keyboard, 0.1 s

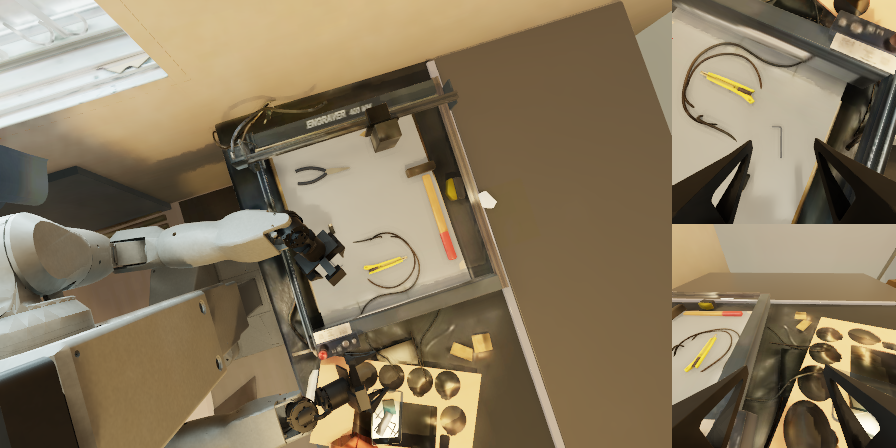R 106 937 -321, 88 36 31, 33 0 -94, 89. L -14 988 -60, 40 82 -42, -73 0 -69, 74. Camera 1068, 0 100 5, 100 0 0

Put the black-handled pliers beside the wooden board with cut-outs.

L> d3 w4 q1 l1
